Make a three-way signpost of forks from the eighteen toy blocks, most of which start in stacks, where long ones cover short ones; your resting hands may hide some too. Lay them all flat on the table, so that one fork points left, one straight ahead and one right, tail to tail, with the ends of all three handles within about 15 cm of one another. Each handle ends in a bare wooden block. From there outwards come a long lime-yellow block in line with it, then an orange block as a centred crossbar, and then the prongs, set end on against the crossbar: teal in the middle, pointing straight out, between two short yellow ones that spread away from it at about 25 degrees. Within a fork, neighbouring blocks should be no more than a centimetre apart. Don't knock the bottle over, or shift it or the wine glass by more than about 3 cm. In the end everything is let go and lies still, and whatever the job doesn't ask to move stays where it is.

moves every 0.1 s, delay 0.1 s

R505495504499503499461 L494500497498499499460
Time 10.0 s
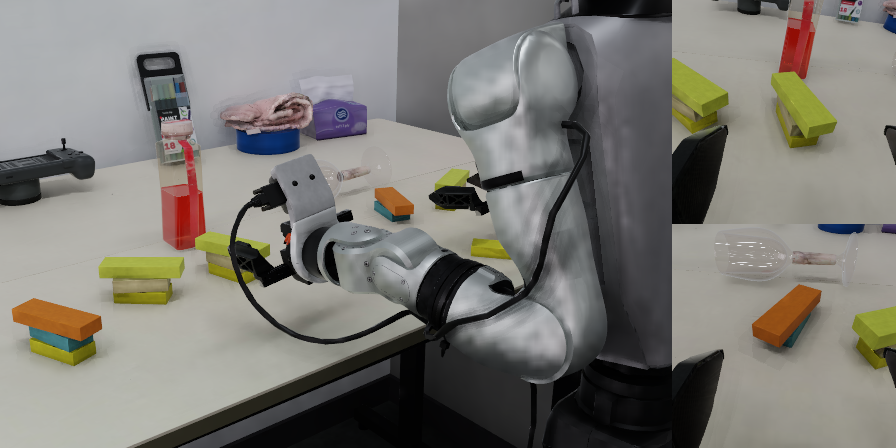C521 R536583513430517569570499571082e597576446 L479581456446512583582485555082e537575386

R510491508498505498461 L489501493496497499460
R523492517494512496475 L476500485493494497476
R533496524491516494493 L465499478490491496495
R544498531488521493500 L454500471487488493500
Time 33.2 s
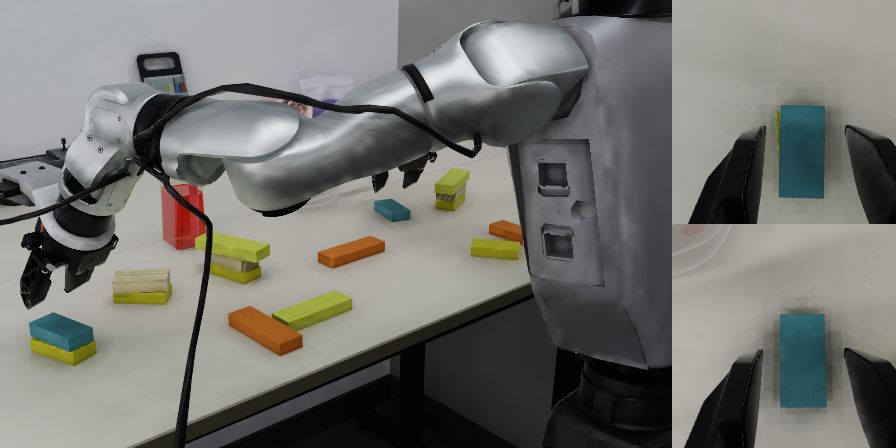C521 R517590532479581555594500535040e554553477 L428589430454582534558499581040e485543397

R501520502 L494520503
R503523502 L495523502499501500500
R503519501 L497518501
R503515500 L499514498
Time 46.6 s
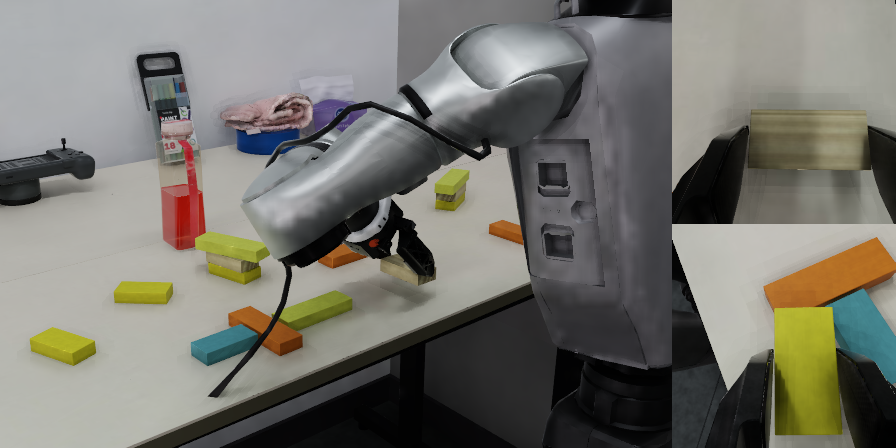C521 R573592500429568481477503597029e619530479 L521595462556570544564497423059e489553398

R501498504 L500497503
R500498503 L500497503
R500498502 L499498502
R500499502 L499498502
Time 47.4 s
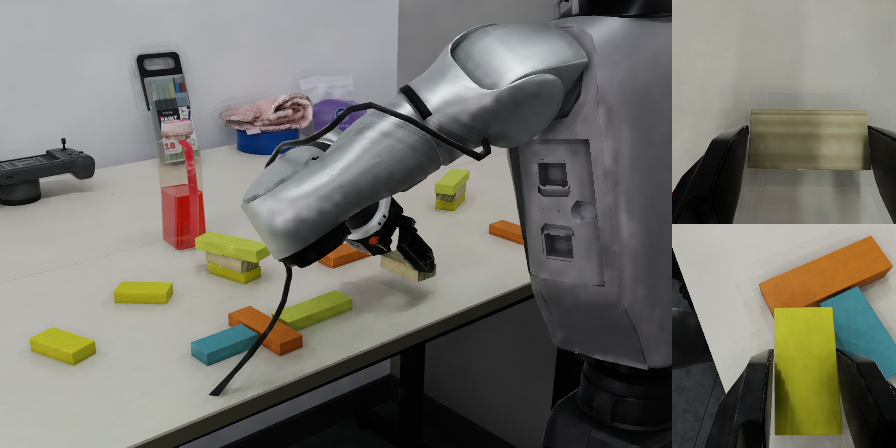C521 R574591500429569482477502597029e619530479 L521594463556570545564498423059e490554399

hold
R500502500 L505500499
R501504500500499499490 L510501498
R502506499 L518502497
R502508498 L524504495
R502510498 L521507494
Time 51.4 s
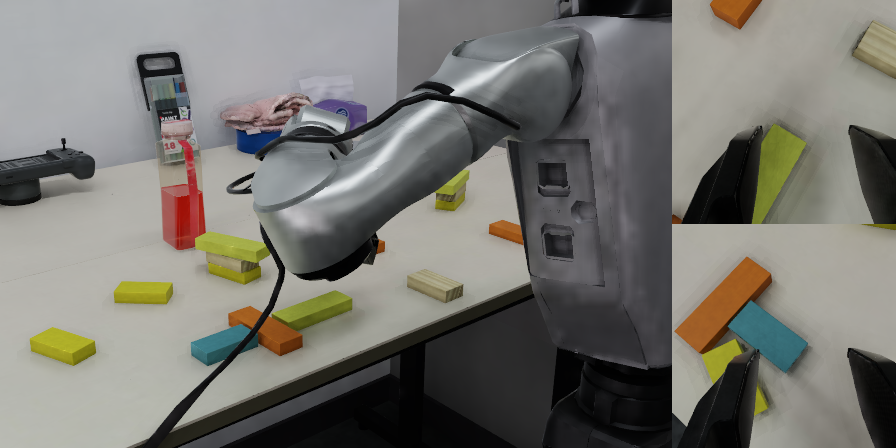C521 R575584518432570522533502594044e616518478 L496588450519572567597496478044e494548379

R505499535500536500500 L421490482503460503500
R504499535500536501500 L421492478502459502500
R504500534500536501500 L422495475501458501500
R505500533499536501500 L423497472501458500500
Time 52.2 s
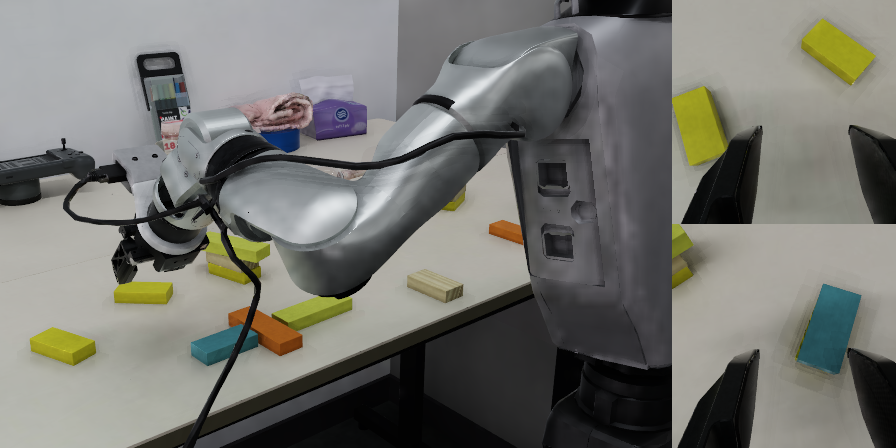C521 R578585543474570567594502535044e616530481 L444586436453569555574497567044e495553382

R507504523500524499500e488535508 L450519473498471500500
R506500518501516499500 L466517479497481500500
R506495515503511498500 L478512486498487500500
R503494509503505499500 L488504491499494501500
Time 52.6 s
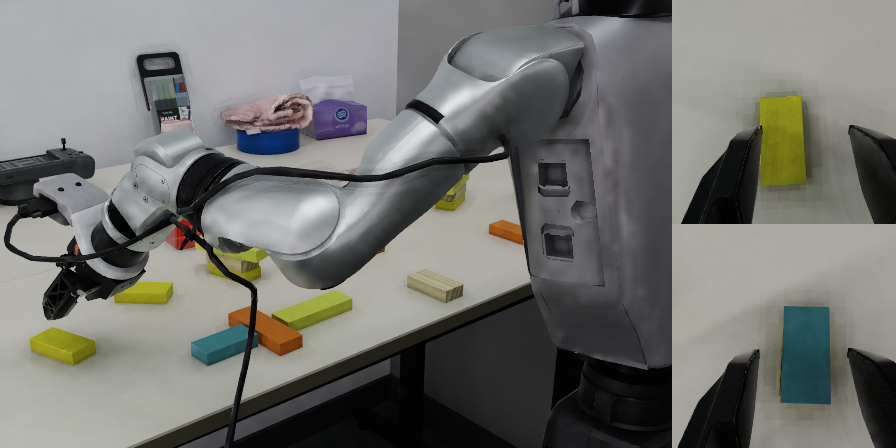C521 R580588549491572569599501512044e612539484 L431592429441571539554498584044e493555389

R500495505 L494500496500497501500
R498494504 L496498498
R498494504 L497498498
R498494504 L497498499
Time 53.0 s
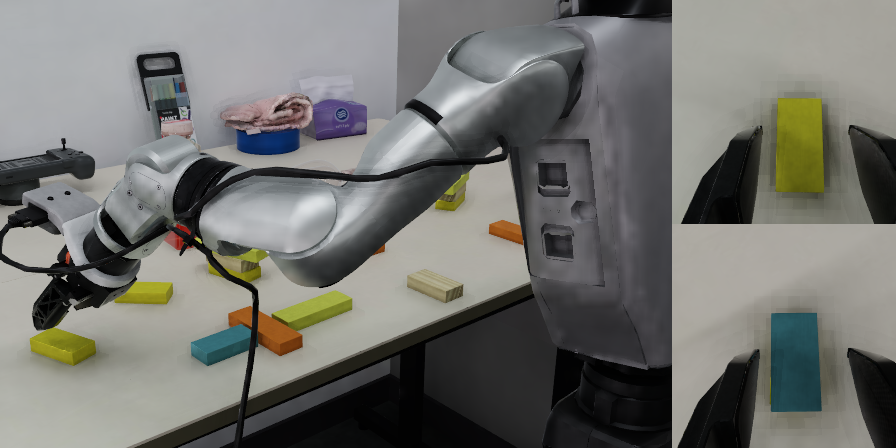C521 R581588549492571570599500511044e612540484 L430593428440571538552498585044e492555389

R498494504 L498497499
R498495503 L498497499
R498497502 L498497500
R498498501 L499497500
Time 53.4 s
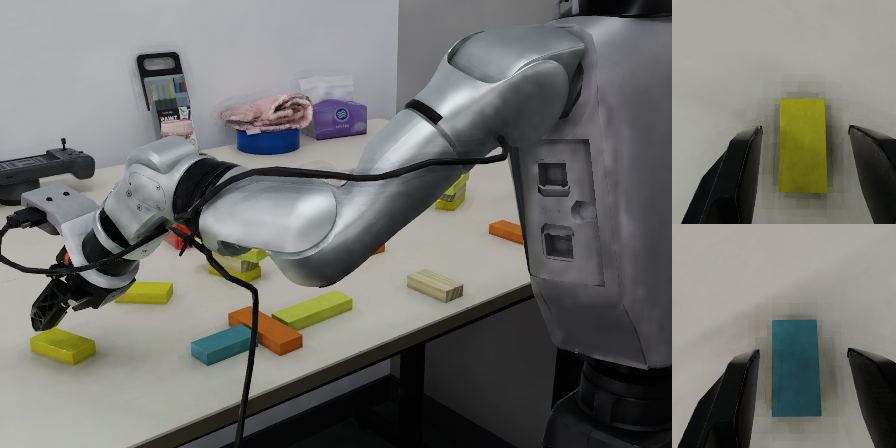C521 R580587550492570571599501511044e612540484 L430593428440571537552499586044e492555389

L499498500
hold
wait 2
R499507500 L499506501
R498514501 L499513501500501500500
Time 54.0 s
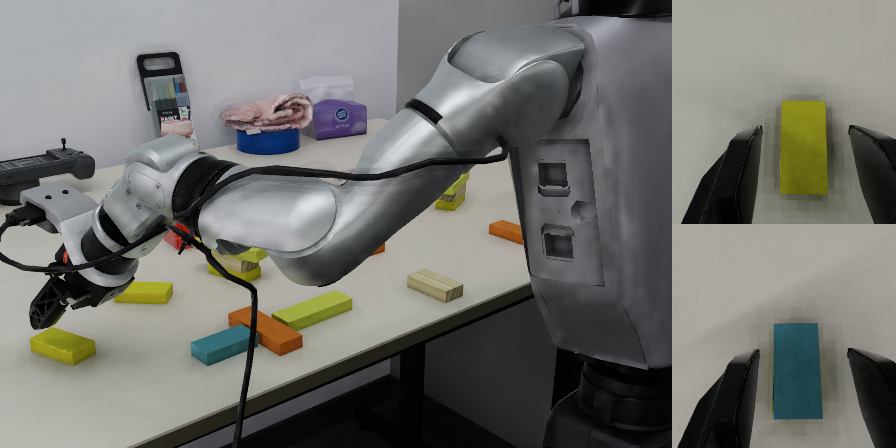C521 R580587550492570571599501511044e611540484 L430593428440570537552499586044e492555390

R499519502 L499519501
R501520502500499499500 L501524502
R502516501 L501520501
R502511501e497514497 L501515500
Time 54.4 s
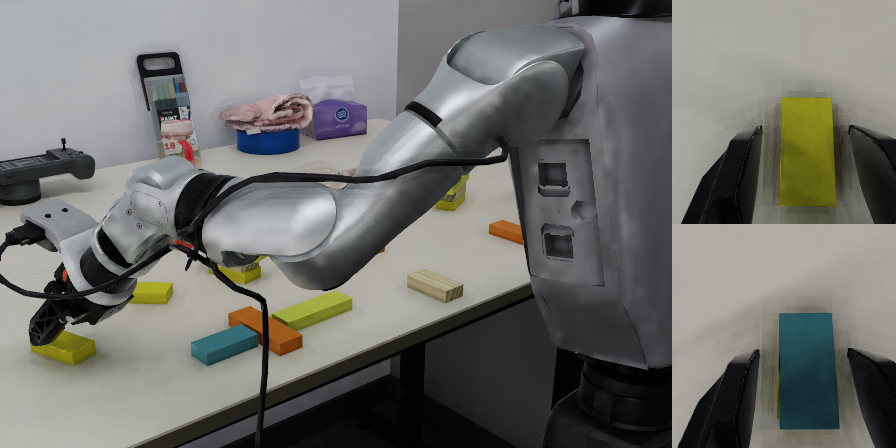C521 R579593550491570571599501511044e610544484 L429598428439570538552499586044e493556390

R501506500e499511497 L501509501
R502502500 L502506501
R503498501500500499460 L503505501499501499460
R503500500500500499460 L503504502499501499460
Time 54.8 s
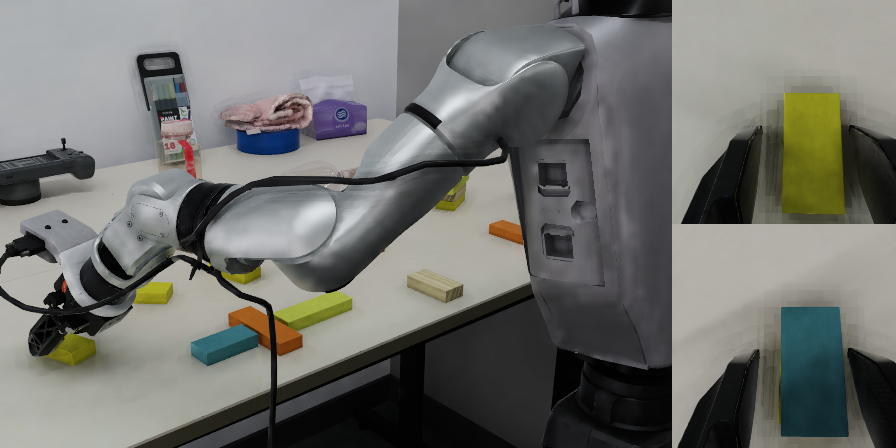C521 R579595551491570571599501512037e609547484 L429600428439570538552499586036e493557391

R502501499500500499470 L503504501499501499471
R502501499500500499472 L503504501499501499472
R502501499500500500472 L502504501500501499472
R501501499500500500472 L502504500
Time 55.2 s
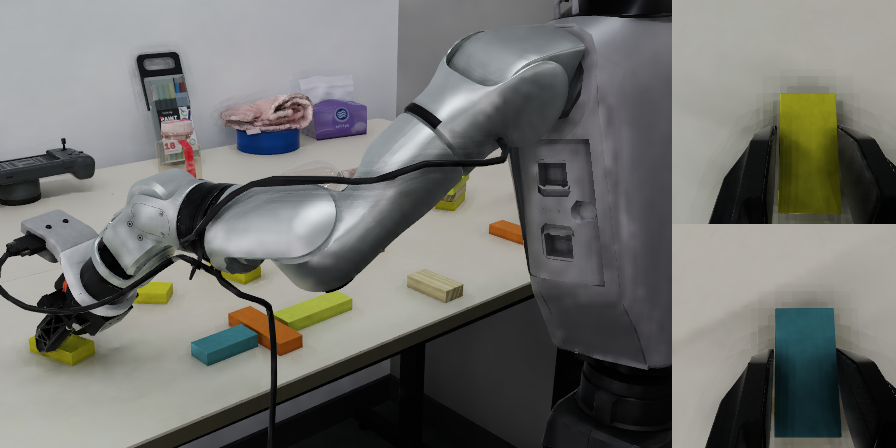C521 R579595551491570571599501511029e609547484 L429600429439570538552499585028e493557391

R501491499 L502493500
R500481500 L502483499
R493472496499499501490 L505471499500503499490
R485469492499497502490 L505461498501505502490
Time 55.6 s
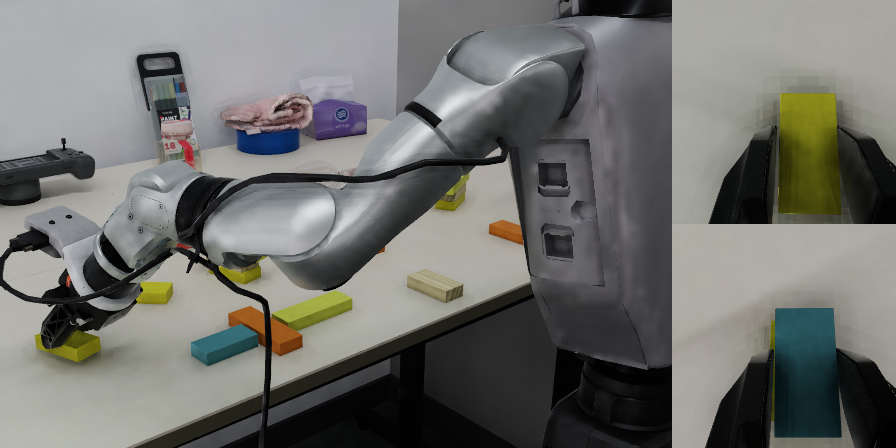C521 R581590550493570571599498511029e610545484 L430596429442572538554499584028e493555389

R469478483499494502490e499505499 L513466498501513501490
R459489476500493502490e494517499 L521473498501519501490
R449487470501491502490 L527482499502525501490
R448480469502490500490 L531487501504528501490
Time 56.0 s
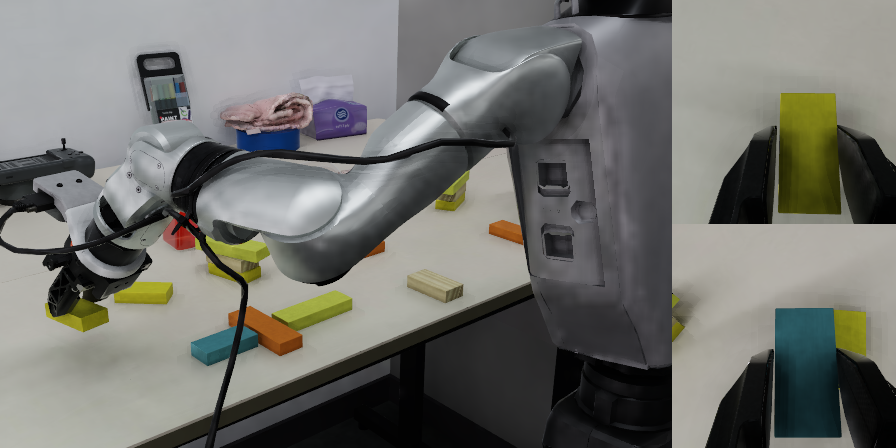C521 R568584543487570570598499519029e608547484 L438589426451573547570500572028e494550381

R442485464500488501490 L531487502504530502490
R441495460499487501490e470525503 L530486502504531503490
R443501459499488500490e464528501 L529486501504531504490
R443498462500488500490 L529487500504531504490
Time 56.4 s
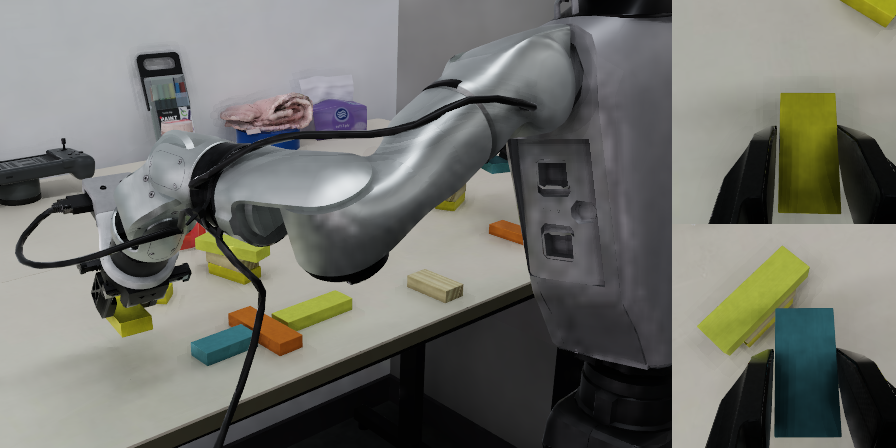C521 R546582529475571566594502533029e599553485 L451589424474573563591496542028e498545371

R446501466502489499490 L529487499504531504490
R445510462501488499490 L529488499503531504490
R445510462501488499490 L530495498503531504490
R444507463501489500490 L531503497502531503490
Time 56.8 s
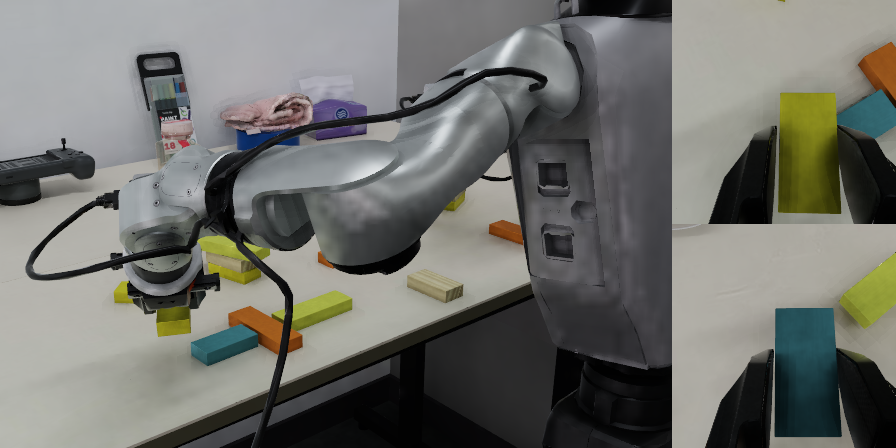C521 R529582518467571563590502544029e587559484 L462588423496571571599495510028e502542367

R445509464501489499490e455509487 L531509494502530503490
R447513465501489499490 L532513491500529501490
R455514471502490499490 L527511491500525501490
R463514476502492499490 L522508493500520501490
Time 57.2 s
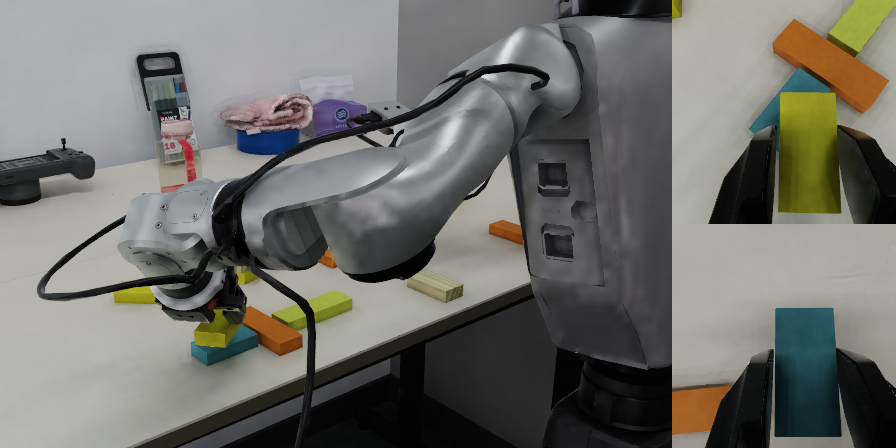C521 R508587504459571558582501557029e572562480 L475591422524570568595497470029e503543367

R473512483501494500490 L514507495500513501490
R481509487501495501490 L509507496500508501490
R488503492501497501490 L503504497500504500490
R491498493501498502490 L500501498
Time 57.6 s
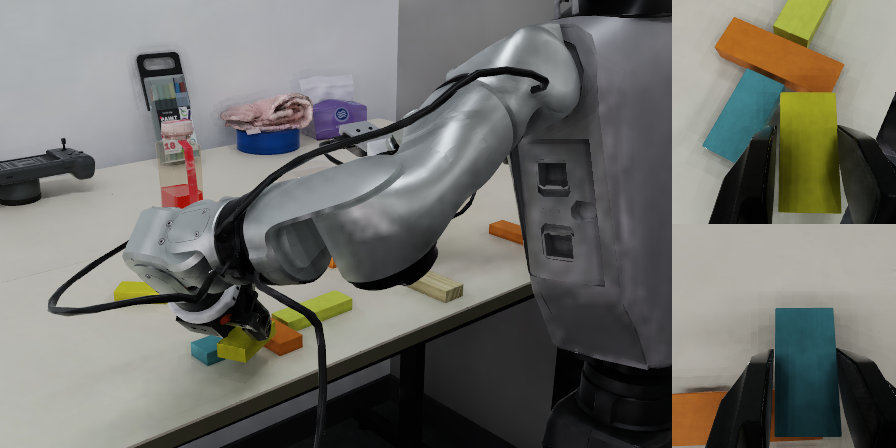C521 R503592501459571557581500559029e567562478 L480594420532570564590498457029e503544367

R492496494501497502490 L498500498
R492495494501497502490 L498499498
R492495493501497502490 L498499499
R493495493 L498498499
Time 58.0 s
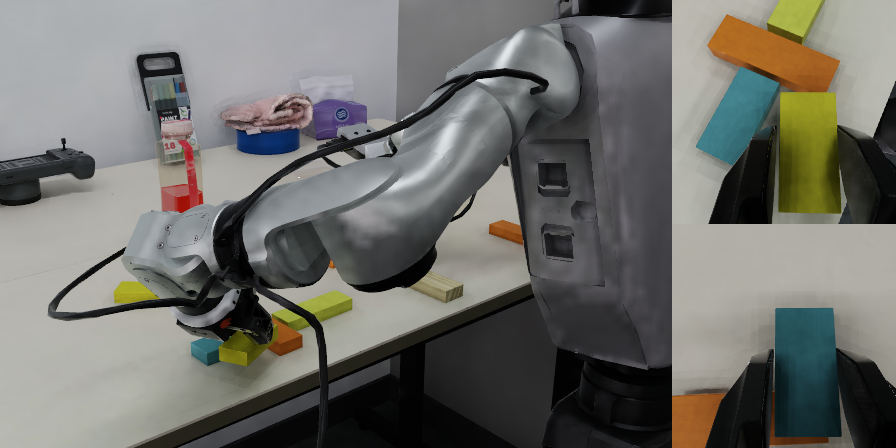C521 R502592501458571557580500560029e566562477 L480594420533570564590497457029e503545367

R494496495 L498499499
R496497497 L498499499
R498498499
hold
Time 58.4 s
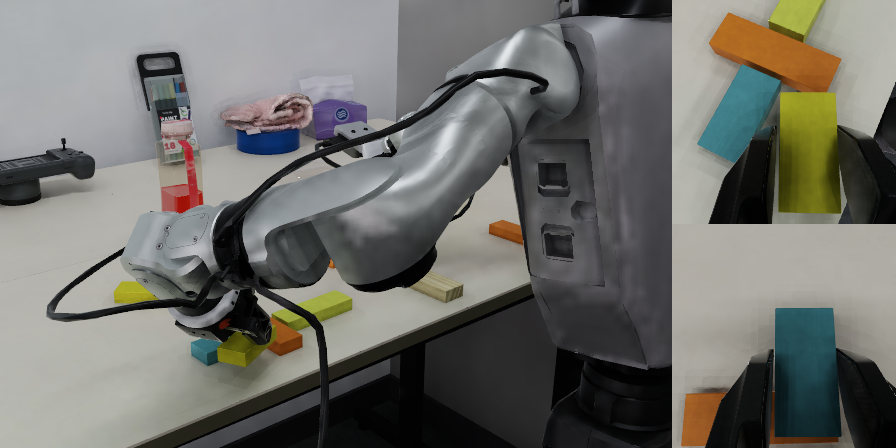C521 R501591500457570557580500561029e566562477 L479594420532570564590498457029e503545367

hold
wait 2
R495501500 L501501500
R490501501499499499490 L501503501
R484505503 L502504501
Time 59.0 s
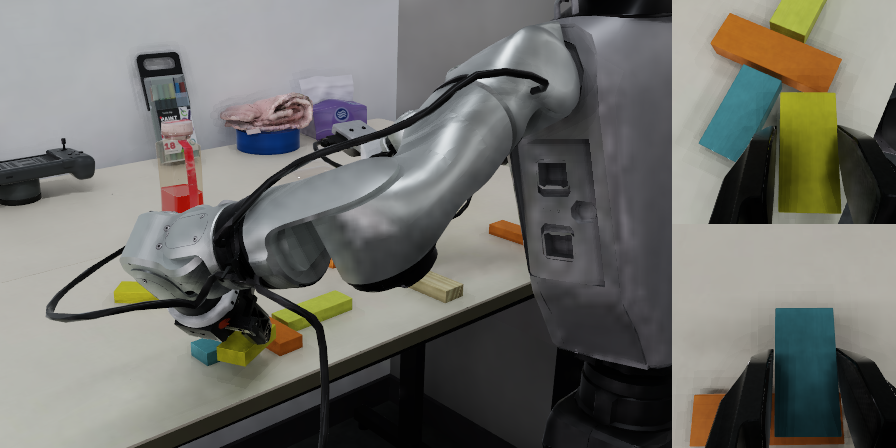C521 R498590499455569556579501562029e564561477 L479594420532570564590497457029e503545367

R481508505499499498490 L503506501
R485512505 L502508500499500501490
R492513505 L501509500
R498515503 L501511501
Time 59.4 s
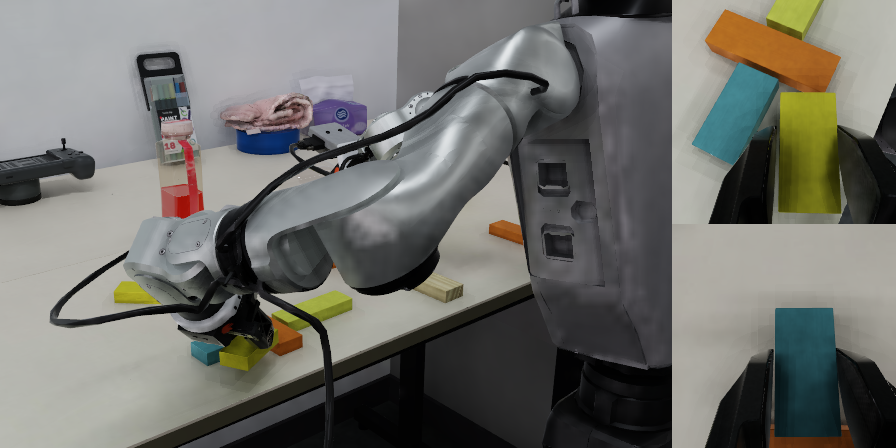C521 R492593500455571555578501563029e559558476 L480596420532570564590498457029e503546367

R500516502 L501512502
R502513501 L501511502
R504512500 L500510502
R504508500 L501507502
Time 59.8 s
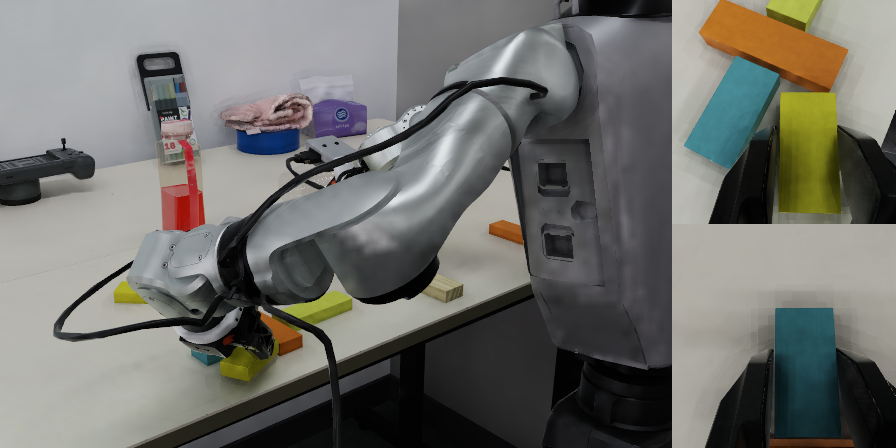C521 R492597500455570555578501563029e558558475 L479599421532570564590498457029e503548368

R503505500 L501504501
R502504500 L501502501
R502504500 L501502501
R502504500 L501502501
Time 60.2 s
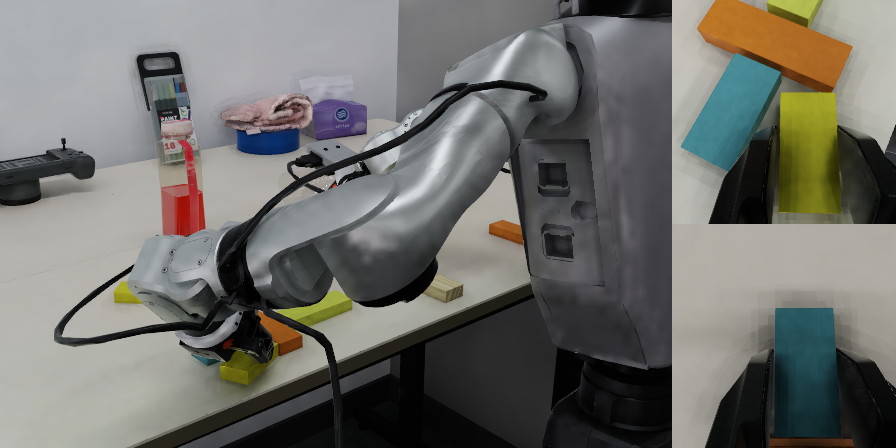C521 R492597500455570555578501563029e558559474 L479599421532570564590498457029e503548369

R502503500 L501502501
R502503500
R502502500
hold
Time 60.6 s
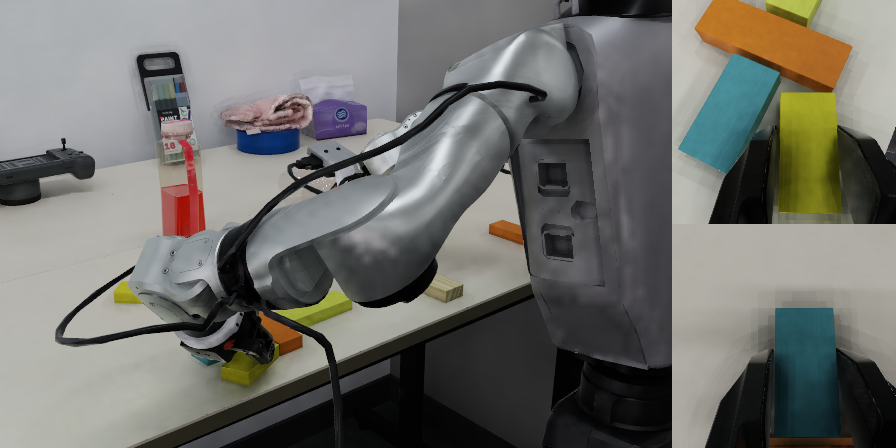C521 R493598500456571555578500562029e558559474 L480600421532570564590498457029e503548369

hold
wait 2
R500500500500499500515 L500500500500500500514
R499500500500499500515 L500500500500500500507
R499500499500499500512
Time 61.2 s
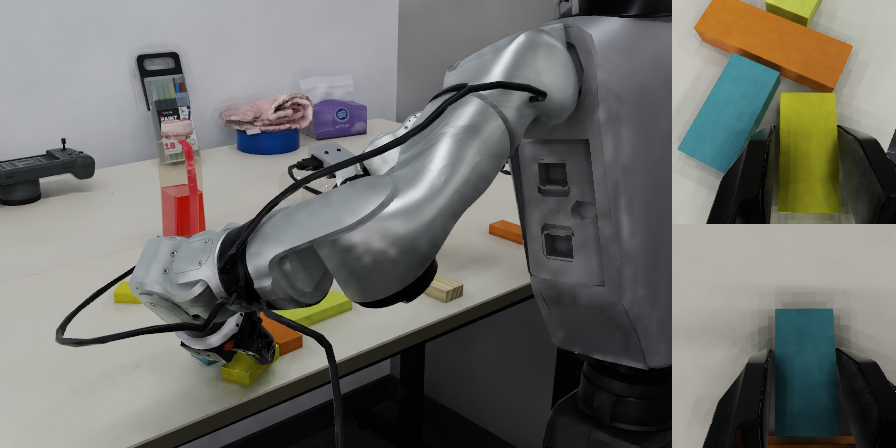C521 R493598500455571555578501563041e558559474 L480600421532570564590498457037e503548369

hold
hold
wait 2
R500490501 L500490500
R500480501 L500480500
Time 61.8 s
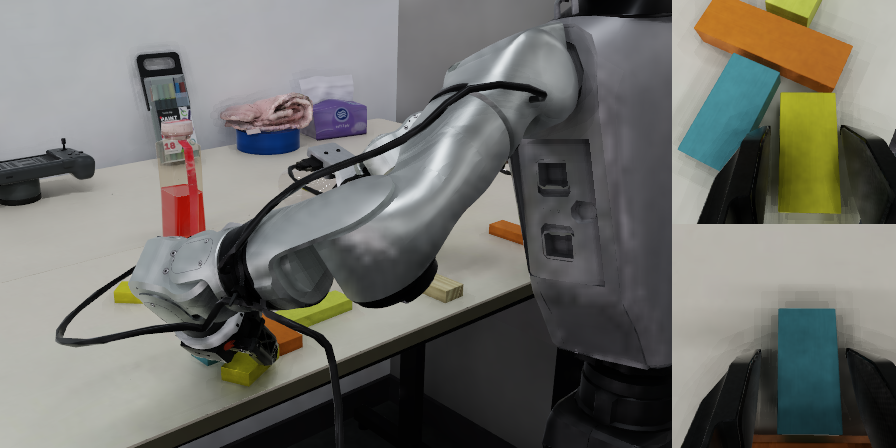C521 R493598500456571555577500563042e558559475 L480599421532571563590497457035e503547368

R504468503499503501500 L499468506501496500508
R508464507498507501500 L497462514502492500508
R519467516497514500500 L495465527503482500500
R528471524496519499500 L493470537504474500500
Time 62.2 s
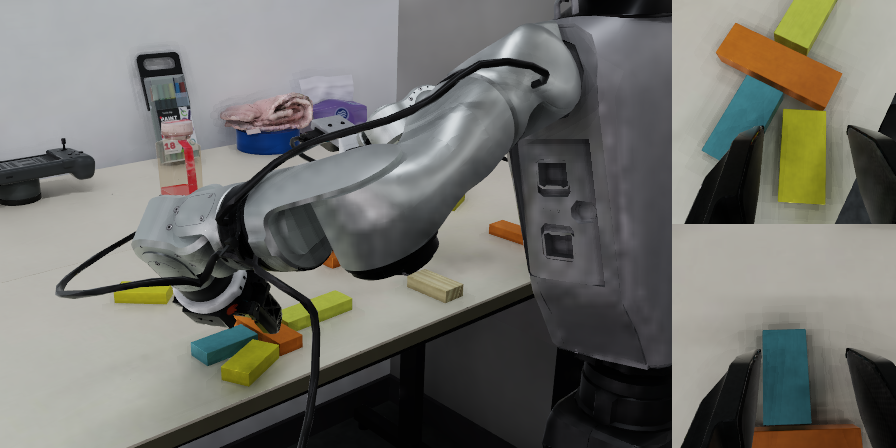C521 R495588503459571558581499558042e559557477 L479590423528571565593497464042e503542366

R538482533495526499500 L493482545504466500500
R542491537495529500500 L493492547504462499500
R545495539494532501500 L495496548503460498500
R547495540494532500500 L499500544500460497500
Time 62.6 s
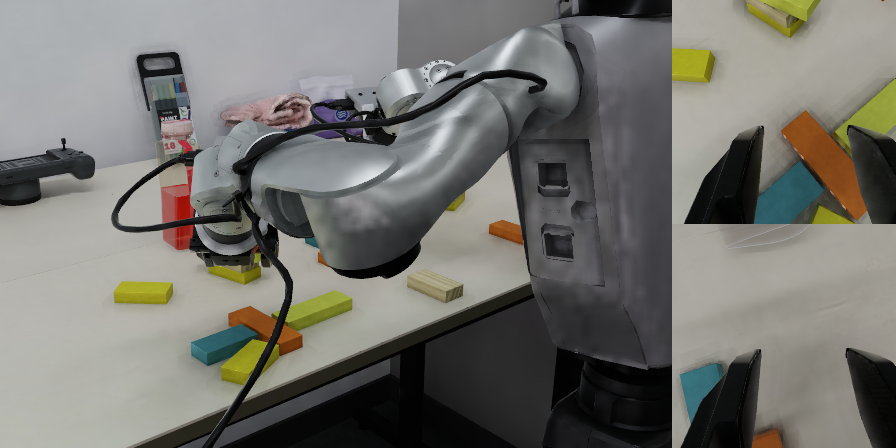C521 R509582515480573565595498531042e562556480 L474582441495564577600501506042e501545370

R548496539494533500500 L501505541498461497500
R548499539494533501500 L503511539497463497500
R546499538494532502500e504490509 L502513538497464498500
R544502535494531502500e498489506 L498511537497463500500e517531574
